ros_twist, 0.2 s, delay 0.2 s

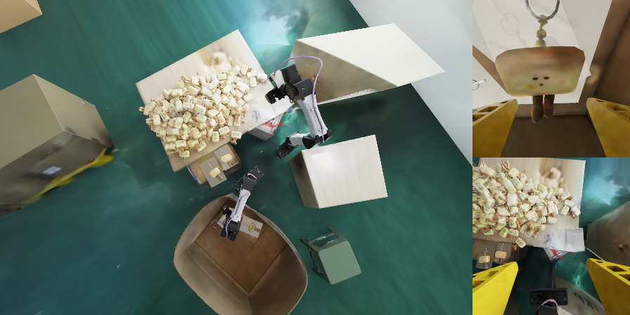R 279 -221 444, 47 1 -88, -1 -100 -2, 94. L -148 450 -250, 4 -7 -100, 98 20 3, 94. Camera 56 230 1439, 8 -7 -99, -64 -77 0

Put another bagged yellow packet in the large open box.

right_twist: {linear: {x: 0.000, y: 0.000, z: 0.000}, angular: {x: 0.00, y: 0.00, z: 0.00}}
right_gripper: {position: 0.094}
left_twist: {linear: {x: 0.013, y: 0.006, z: 0.259}, angular: {x: 0.03, y: 0.02, z: 0.00}}
left_gripper: {position: 0.094}
